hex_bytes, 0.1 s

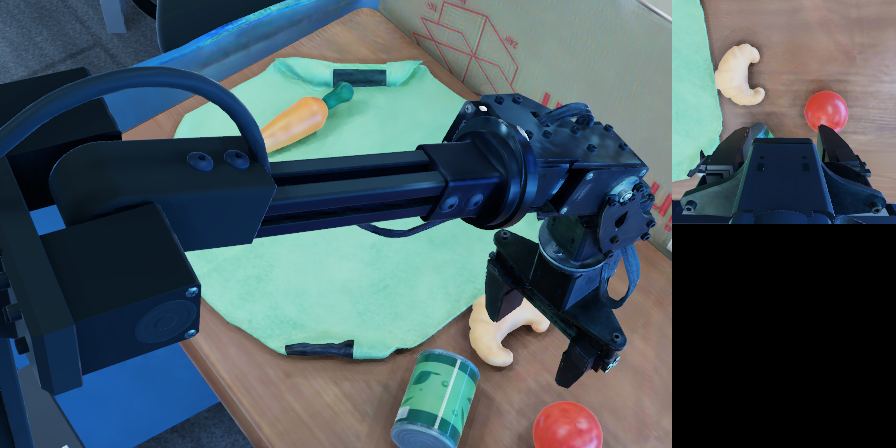R 127 498 284, 0 100 -1, 61 0 -79, 50. Camera 590, 0 80 59, 100 0 0

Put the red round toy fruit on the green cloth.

7EA8778128018077D4000
